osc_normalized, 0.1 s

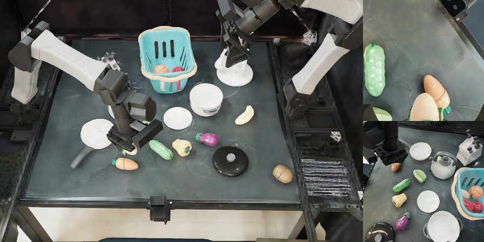R -30 -195 313, -8 69 -72, 99 11 0, 73. L -168 106 84, -19 -14 -97, -75 66 5, 43. Camera -828 -54 1036, 62 -1 -79, -2 -100 0

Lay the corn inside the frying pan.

[0.000, 0.000, 0.000, 0.000, 0.000, 0.000, -0.97, 0.057, 0.111, 0.004, -0.016, -0.003, 0.192, 0.07]
